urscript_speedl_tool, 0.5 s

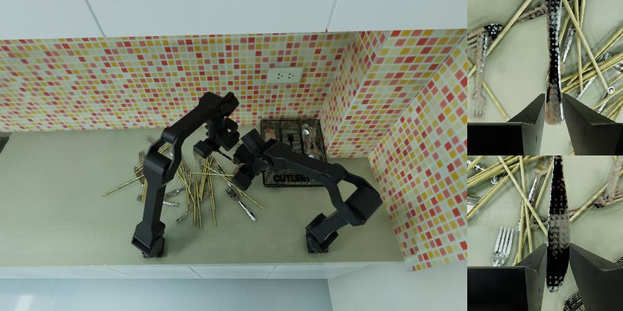R 23 809 447, -36 89 28, 60 -1 80, 17. L -89 792 538, -7 100 0, -64 -4 -77, 14. Camera 896, -2 84 53, 100 3 0

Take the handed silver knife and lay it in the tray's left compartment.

speedl(in_tool([0.000, 0.000, 0.000, 0.00, 0.00, 0.00]), a=5) # right
rq_move(255) # right
speedl(in_tool([0.001, -0.001, -0.001, 0.01, 0.00, 0.00]), a=5) # left
rq_move(161) # left
